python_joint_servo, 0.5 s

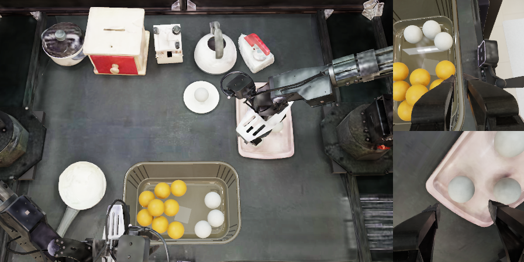R joints 0 -6 38 0 58 48, -1 -187 74, -1 0 -100, 65 -76 -1, 56. L joints -47 11 21 56 43 -83, -258 64 126, 6 -71 -71, -100 1 -9, 7. Camera -294 -12 867, 35 -2 -93, -3 -100 1
right.servo_j([-0.008, -0.105, 0.667, 0.006, 1.016, 0.836])
right.gripper.move(0.056)
left.servo_j([-0.815, 0.200, 0.360, 0.985, 0.754, -1.447])
left.gripper.move(0.007)

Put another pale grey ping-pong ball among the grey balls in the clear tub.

right.servo_j([-0.008, -0.035, 0.701, 0.003, 0.917, 0.844])
right.gripper.move(0.057)
left.gripper.move(0.000)
